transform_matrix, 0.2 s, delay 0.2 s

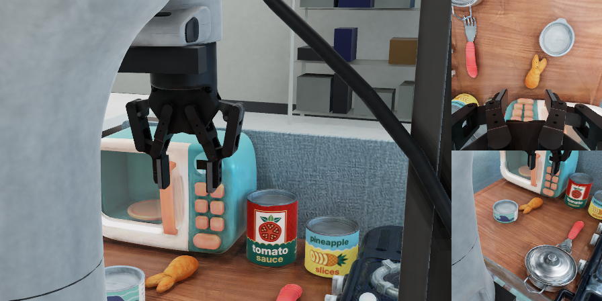R 335 41 131, 2 -1 -100, -9 100 -1, 51. Camera -272 -252 332, 90 36 -24, 37 -93 0
matrix: -0.996 -0.091 0.018 0.335 -0.092 0.996 -0.013 0.041 -0.016 -0.015 -1.000 0.131; gripper: 0.051

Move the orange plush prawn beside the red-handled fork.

matrix: -0.993 0.115 -0.003 0.335 0.115 0.993 0.001 0.050 0.003 0.001 -1.000 0.096
